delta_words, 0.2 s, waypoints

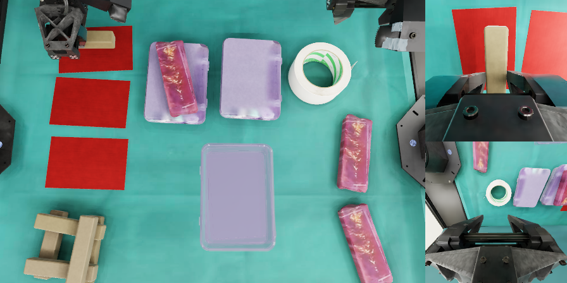R 242 487 297, 0 100 0, -100 0 0, 65. L -229 602 325, -1 100 -2, 2 -2 -100, 25. Camera 680, 3 98 21, 100 -3 0

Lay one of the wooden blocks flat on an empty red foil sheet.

R right 0 tipaway 0 L right 4 down 21 away 14 tipaway 1 ccw 2 tipright 1 close 12
